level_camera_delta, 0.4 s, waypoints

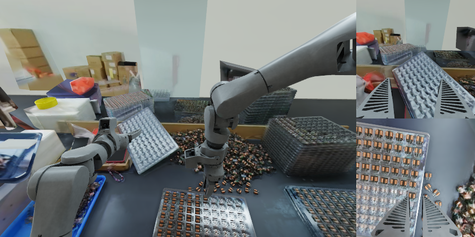R 119 538 358, 0 100 0, -3 0 100, 31. L -243 397 566, 0 34 94, 100 0 0, 119. Base. Camera 600, 0 50 87, 100 -1 0

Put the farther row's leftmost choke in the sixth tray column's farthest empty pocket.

R498499536500450500501 L500500500500500500500 B500500500
